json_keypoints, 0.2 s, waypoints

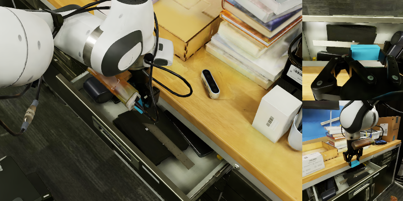R 527 96 361, 0 0 -100, -4 100 0, 63. Camera 174 -367 1168, 38 44 -81, 76 -65 0
{"arm": {"points": [527.7, 96.3, 480.8, 528.8, 54.7, 360.7, 525.6, 138.0, 360.8]}}

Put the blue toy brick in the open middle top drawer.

{"arm": {"points": [519.5, 94.5, 450.5, 521.0, 62.2, 330.3, 518.3, 127.9, 330.6]}}
